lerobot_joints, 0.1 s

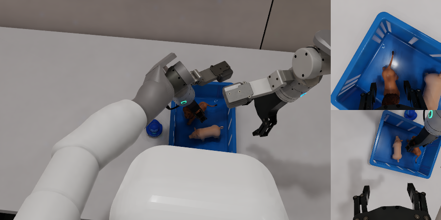R joints 84 36 -94 -76 14 10 65, 501 -98 214, 7 34 -94, 89 40 21, 71. L joints -63 0 76 -27 -34 43 -26, 616 36 46, 33 -23 -92, -75 -65 -11, 53. Camera -99 17 1132, 54 8 -84, 15 -99 0
{"right_j1.pos": 84.5, "right_j2.pos": 35.7, "right_j3.pos": -93.8, "right_j4.pos": -76.1, "right_j5.pos": 14.5, "right_j6.pos": 10.1, "right_j7.pos": 65.4, "right_grip.pos": 98, "left_j1.pos": -63.3, "left_j2.pos": 0.1, "left_j3.pos": 75.8, "left_j4.pos": -26.6, "left_j5.pos": -34.4, "left_j6.pos": 43.3, "left_j7.pos": -26.2, "left_grip.pos": 73}

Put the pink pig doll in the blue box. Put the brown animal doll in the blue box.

{"right_j1.pos": 84.9, "right_j2.pos": 35.7, "right_j3.pos": -94.5, "right_j4.pos": -76.1, "right_j5.pos": 15.0, "right_j6.pos": 10.0, "right_j7.pos": 65.1, "right_grip.pos": 100, "left_j1.pos": -63.3, "left_j2.pos": 7.9, "left_j3.pos": 73.5, "left_j4.pos": -41.5, "left_j5.pos": -36.0, "left_j6.pos": 50.5, "left_j7.pos": -22.8, "left_grip.pos": 74}
